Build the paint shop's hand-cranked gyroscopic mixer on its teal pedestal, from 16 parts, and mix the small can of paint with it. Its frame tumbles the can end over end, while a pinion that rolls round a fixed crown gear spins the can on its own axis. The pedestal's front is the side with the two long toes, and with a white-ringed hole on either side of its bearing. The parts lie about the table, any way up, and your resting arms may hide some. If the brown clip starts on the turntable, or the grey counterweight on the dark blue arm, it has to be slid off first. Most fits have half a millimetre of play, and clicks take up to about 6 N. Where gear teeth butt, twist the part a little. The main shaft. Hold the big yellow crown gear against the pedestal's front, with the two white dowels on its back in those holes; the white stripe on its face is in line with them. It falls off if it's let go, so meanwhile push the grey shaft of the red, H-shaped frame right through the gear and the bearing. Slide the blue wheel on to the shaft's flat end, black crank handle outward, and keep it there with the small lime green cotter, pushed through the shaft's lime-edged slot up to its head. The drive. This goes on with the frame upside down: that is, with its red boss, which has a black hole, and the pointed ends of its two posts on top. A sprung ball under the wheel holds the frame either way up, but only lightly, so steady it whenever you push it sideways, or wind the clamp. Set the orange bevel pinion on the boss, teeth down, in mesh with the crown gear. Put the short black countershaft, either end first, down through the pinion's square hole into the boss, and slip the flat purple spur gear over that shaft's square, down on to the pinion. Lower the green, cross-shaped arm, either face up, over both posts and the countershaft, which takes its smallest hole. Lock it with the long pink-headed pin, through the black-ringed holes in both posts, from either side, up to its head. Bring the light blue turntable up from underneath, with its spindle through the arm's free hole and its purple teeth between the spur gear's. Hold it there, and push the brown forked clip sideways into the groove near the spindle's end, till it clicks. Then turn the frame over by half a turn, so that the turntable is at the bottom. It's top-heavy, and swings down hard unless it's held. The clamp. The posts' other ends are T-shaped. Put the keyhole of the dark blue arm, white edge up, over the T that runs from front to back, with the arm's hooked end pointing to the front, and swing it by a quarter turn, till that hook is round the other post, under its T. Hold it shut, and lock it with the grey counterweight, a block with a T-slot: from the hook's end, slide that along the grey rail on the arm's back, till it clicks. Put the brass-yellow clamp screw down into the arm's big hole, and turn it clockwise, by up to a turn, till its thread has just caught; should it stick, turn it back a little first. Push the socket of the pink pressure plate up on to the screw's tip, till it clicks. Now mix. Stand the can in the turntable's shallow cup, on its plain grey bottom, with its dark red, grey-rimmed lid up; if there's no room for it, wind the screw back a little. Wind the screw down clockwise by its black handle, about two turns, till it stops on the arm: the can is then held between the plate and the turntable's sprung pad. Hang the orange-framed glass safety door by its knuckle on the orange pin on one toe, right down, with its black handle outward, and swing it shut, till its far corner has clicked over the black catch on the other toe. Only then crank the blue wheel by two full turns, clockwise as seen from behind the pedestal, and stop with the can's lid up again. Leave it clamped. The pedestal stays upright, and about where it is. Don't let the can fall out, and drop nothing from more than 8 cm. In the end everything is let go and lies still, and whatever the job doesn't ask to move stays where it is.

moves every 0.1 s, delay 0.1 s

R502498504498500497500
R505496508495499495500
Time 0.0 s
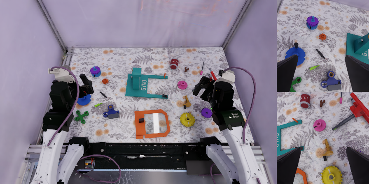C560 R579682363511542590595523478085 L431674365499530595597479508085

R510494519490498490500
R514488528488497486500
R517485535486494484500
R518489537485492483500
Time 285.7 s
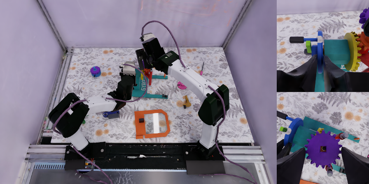C560 R509680403476562575595498532066 L488698399509514599600501491009

R502493501
hold
R500503500
R500504500
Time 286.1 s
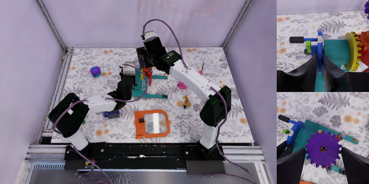C560 R509678403475560576595499531066 L488698399509514599600501491009

R500504500
R500504500
R500504500
R500504500
R500504500
R499504500
R499504500
R500504500
R501504501
R500505501
R500506501
R499507501
R499507501
R499504502
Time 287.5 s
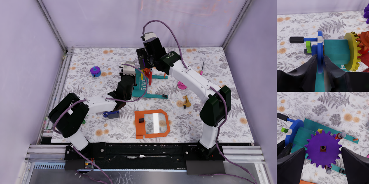C560 R509680403476561575595499531066 L488698399509514599600501491009

R498503502
R499502502
R498502502
R499501502
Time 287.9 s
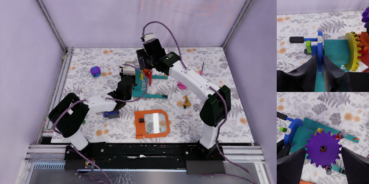C560 R509681403476561575595498531066 L488698399509514599600501491009

R498501502
R499502502
R499502502
R499504502
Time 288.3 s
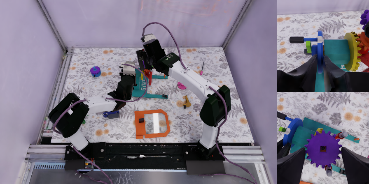C560 R509682403476562575595498531066 L488698399509514599600501491009

R499504502
R499504502
R499502502
R499500502
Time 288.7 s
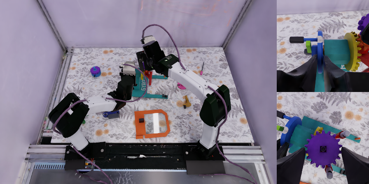C560 R509685403476562575595498531066 L488698399509514599600501491009

R499499502
R499499501
R499498501
R500498501
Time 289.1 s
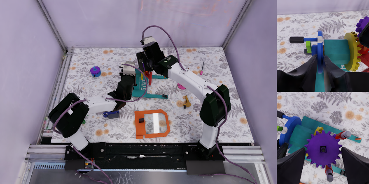C560 R509686403476562575595498531066 L488698399509514599600501491009

R500498501
R500498501
R500498501
R500498501
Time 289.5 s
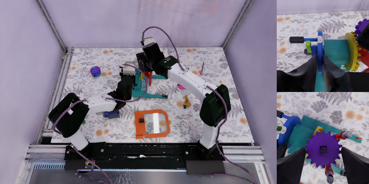C560 R509687404476562575595498531066 L488698399509514599600501491009

R500499501
R500501500
R501503499
R501503498
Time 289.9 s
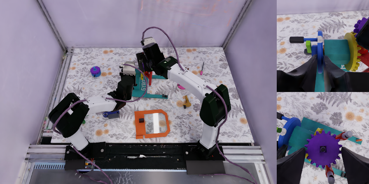C560 R509687404476560576595498531066 L488698399509514599600501491009

R501503498
R501503498
R500503498
R500503498
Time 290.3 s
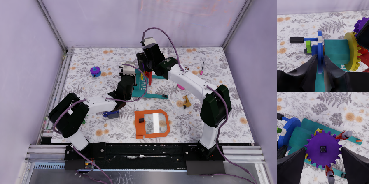C560 R509687404476560577595499531066 L488698399509514599600501491009

R500503498
R500503498
R500503498
R501503498
R501503499
R501503499
R501503499
R501503499
R501503499498500499514
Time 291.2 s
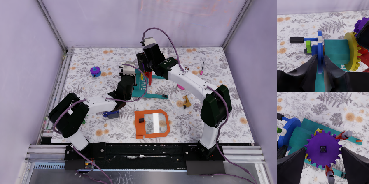C560 R509687404476559577595499531066 L488698399509514599600501491009

R501503499498500499509
R501503499498500499508
hold
R499498503
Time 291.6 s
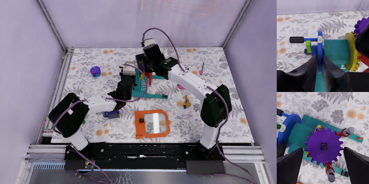C560 R509689403475562575595499532075 L488698399509514599600501491009

R499496504
R498496504
R498493500503501501500
R498488496504501502500
R502481487504501502500
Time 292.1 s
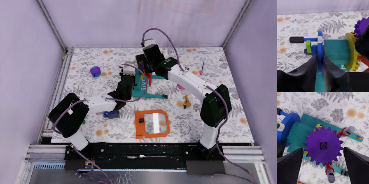C560 R509689403476563574595499532075 L488698399509514599600501491009

R505475479504501502500
R509470474504501502500
R509464470504501502500
R506470476504501502500
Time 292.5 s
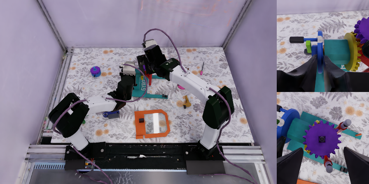C560 R511685399476562575595499532075 L488698399509514599600501491009

R504481483
R503492490
R502497492
R502496492
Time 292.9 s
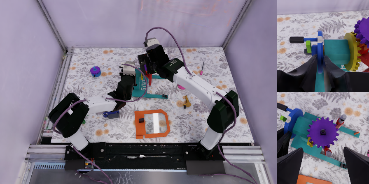C560 R512681396475560576595499531075 L488698399509514599600501491009

R501496493
R501494493
R501491496
R501491498
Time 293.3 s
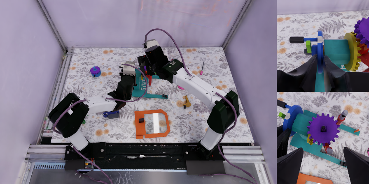C560 R512682395476561576595499531075 L488698399509514599600501491009

R501495500
hold
R499503501
R499503501
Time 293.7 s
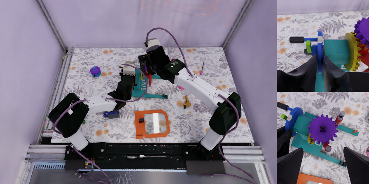C560 R512680394476559577595499530075 L488698399509514599600501491009

R499503501
R499503501
R499503501
R499502501
R499502501
R499502501
R499502501
R499502501 L500500500500500500514
R499502501 L500500500500500500514
R499502501 L500500500500500500513
R499502501 L503497501
R499502501 L504495501502502498500
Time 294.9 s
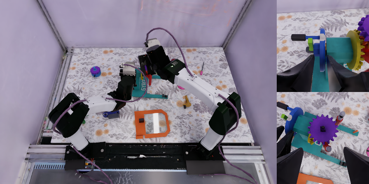C560 R512680394476559577595499530075 L487700399507516599600502492022

R499502501 L504495501502502498500
L504495501502502498500
L504493496501502498500
L504492491
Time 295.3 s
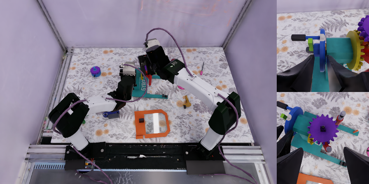C560 R512680394476560577595499530075 L487699399507515599600502492022

L502489485
L501485480
L500482479
L498483483
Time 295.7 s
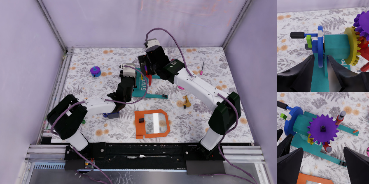C560 R512680394476560577595499530075 L488697395510515598599502490022

L497488486
L497494488
L497495487
L497493487
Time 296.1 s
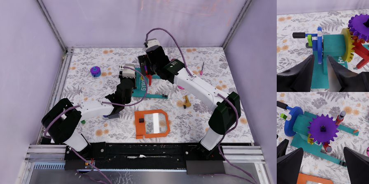C560 R512680394476560577595499530075 L487695392510514598599502490022

L497491488
L497491489
L497494491
L497496493
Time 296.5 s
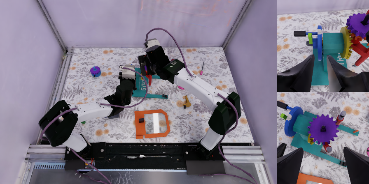C560 R512680394476560577595499531075 L487693389510514599599502490022

L497497495
L498497496
L498496496
L498496496
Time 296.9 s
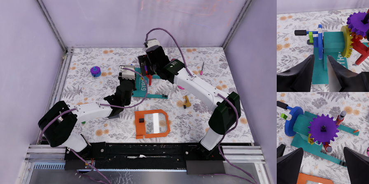C560 R512680394476560577595499531075 L487694389509515598600502490022

L499496496
L499498498
hold
hold
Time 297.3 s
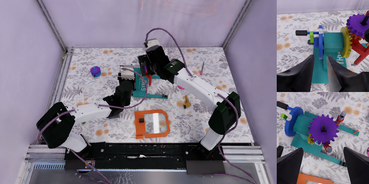C560 R512680394476560577595499531075 L487692388509514599600501491022

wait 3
R504487505503499502500 L489504504498498501500
R507474511507499503500 L478507508496496502500
R509461513511498505500 L465511510494494503500
R512447515515499506500 L456512511493493503500
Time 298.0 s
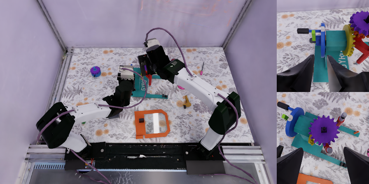C560 R513680396475558577595499532075 L482694389505517598600503494022

R513436514518498508500 L454512509492494502500
R510439509516498507500 L468510506493497501500
R511435507517498507500 L470512504492497501500
R512436506517498506500 L468515502491497501500
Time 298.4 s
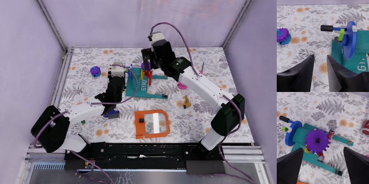C560 R515668400472548583595500532075 L470697392497523597600504502022

R515435506518499506500 L460518501489495502500
R514445504515499505500 L467514500492496501500
R513448502514499505500 L468513497491496500534
R511453500512499505500 L468516495491496500534
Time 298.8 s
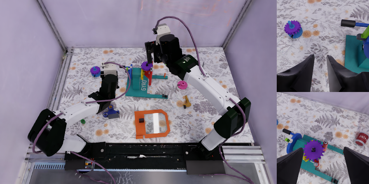C560 R518657402470537588594499533075 L459701392491531595600506507031

R511456500512499504500 L459518494489494500525
R509461499510499504500 L468515495491495499500
R507467498509499503500 L469515492491495499500
R505471497507499503500 L469517489490495498500
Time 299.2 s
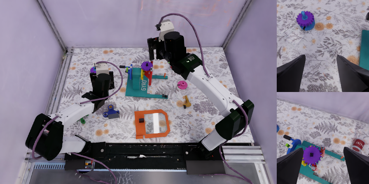C560 R520652403469532589594498533075 L448704390484539591599507514056

R505475496506500503500 L461519486488493498500
R505477496505500503500 L469515489491494498500
R505477496505500503500 L472515486491495497500
R505478497505500503500 L472518483490495496500
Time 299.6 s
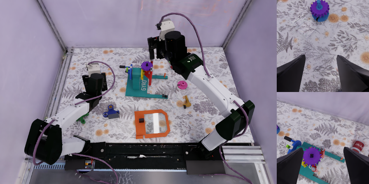C560 R520650403468531590594498534075 L438708386478546586597508521056

R504483498504500502500 L464520479488492495500
R502492499 L472515484491494496500
R500502501 L476516480490494495500
R499507502 L476519476489494495500
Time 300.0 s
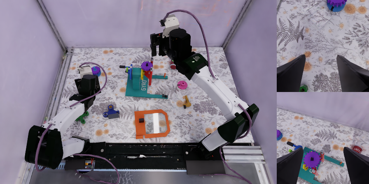C560 R522644402468525591594499534075 L428712381472554579596507528056

R498508502 L469521471487491494500
R499508502 L476516477490493495500
R499508501 L480517475490493494500
R499508501 L482518471489493492500
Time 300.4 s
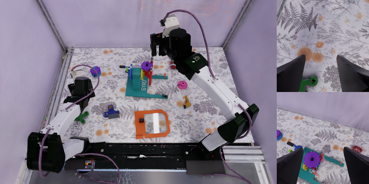C560 R521644402468525591594499534075 L420716374468563571593506536056

R499508501 L477520466488490491500
R499508501 L483515474491492493500
R499507501 L489514475492494493500
R499507501 L493514477492495493500
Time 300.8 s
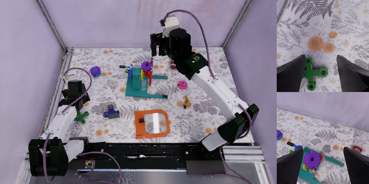C560 R521644402468525591594499534075 L414720366465570562589505545056

R499507501 L491513476493494493500
R499506501 L492511479493494493500
R499505501 L494511482494496494500
R500504500 L496509485495496495500
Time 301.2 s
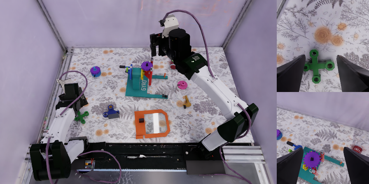C560 R521645402468526591594499534075 L411722360465575556586503550056

R500503500 L498507489496498496500
R500502499 L499506490497498496500
R500502499 L498505491497498496500
L497506490497497496500
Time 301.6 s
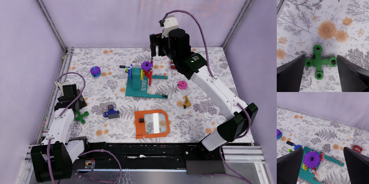C560 R521645402468526591594499534075 L410724357465577553585502552056

L497506489497497496500
L498506491497497496500
L499504494498498497500
L500503496498499497500
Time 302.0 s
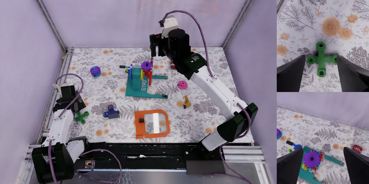C560 R521646402468526591594499534075 L409724355465579551584502554056

L500503498
L500502498
L500502499
hold
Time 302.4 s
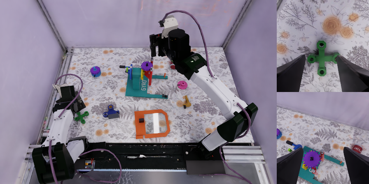C560 R521646402468526591594499534075 L409725354466580550584501555056

hold
hold
hold
hold
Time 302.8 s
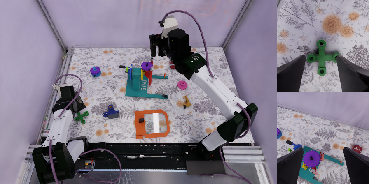C560 R521646402468527591594499534075 L409725354467580550584500555056

hold
L499498501
L499498501
L498506502
L498514504
L497522505
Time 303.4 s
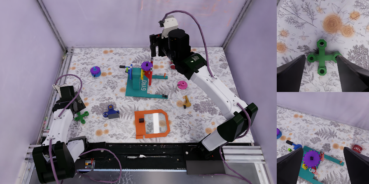C560 R521646402468527591594499534075 L409726354467581549583501555056

L498526506
L497523507
L498514509504501501500
L497510510505501501500
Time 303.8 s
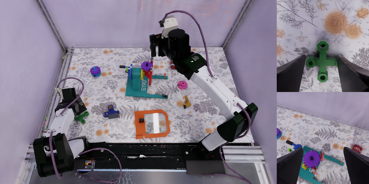C560 R521646402468527591594499534075 L409734354467582546583501556056

L498508509505501501500
L498510507504501501500
L498511505502501501500
L499509504
